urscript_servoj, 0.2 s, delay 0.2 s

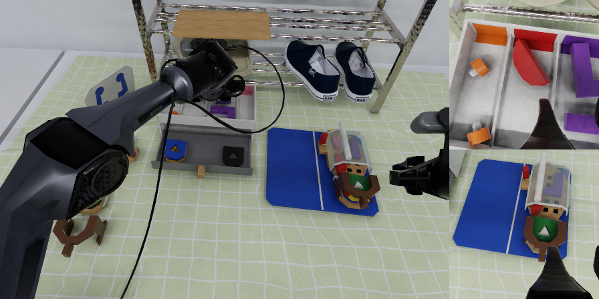R joints 4 54 -42 1 39 -1, 270 -278 204, 65 6 -76, 9 -100 0, 31. L joints -34 130 -118 30 56 -51, 525 71 128, 60 10 -80, 13 -99 -3, 41. Camera -20 18 579, 64 1 -77, 5 -100 2
servoj([0.0720, 0.9484, -0.7248, 0.0220, 0.6835, -0.0151]) # right
rq_move(177) # right
servoj([-0.5965, 2.2602, -2.0603, 0.5270, 0.9831, -0.8909]) # left
rq_move(150) # left

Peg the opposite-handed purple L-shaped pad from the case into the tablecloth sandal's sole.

rq_move(174) # right
servoj([-0.6829, 2.3329, -2.1173, 0.6754, 0.9615, -1.0819]) # left
rq_move(112) # left
